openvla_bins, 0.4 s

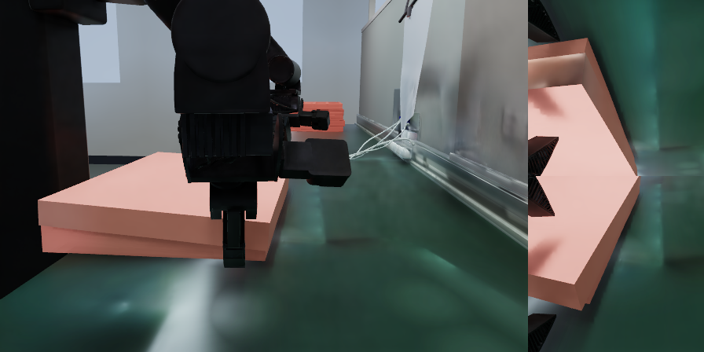R -42 73 662, -5 47 88, 3 88 -47, 103. L 13 -13 1111, -19 75 -63, -16 -66 -73, 103. Camera 239, 0 -98 -18

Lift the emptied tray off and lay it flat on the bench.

95 122 131 94 159 95 255 92 122 128 153 117 81 254
